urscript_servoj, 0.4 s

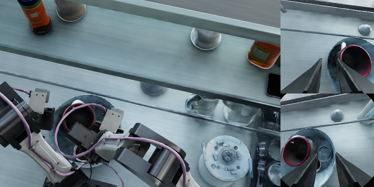R joints 72 129 68 -13 35 73, 220 170 -231, 62 4 -78, -7 -99 -11, 42. L joints 59 112 27 20 35 45, 233 400 -237, 67 0 -74, 7 -100 6, 35. Camera -106 -15 881, 39 10 -92, 24 -97 0
servoj([1.2648, 2.2475, 1.1955, -0.2323, 0.6179, 1.2799]) # right
rq_move(135) # right
servoj([1.0250, 1.9549, 0.4731, 0.3534, 0.6115, 0.7881]) # left
rq_move(155) # left

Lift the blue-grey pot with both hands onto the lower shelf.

servoj([1.2695, 2.3110, 1.1955, -0.2756, 0.6522, 1.3672]) # right
rq_move(137) # right
servoj([1.0168, 2.0264, 0.4843, 0.3494, 0.5805, 0.8163]) # left
rq_move(156) # left
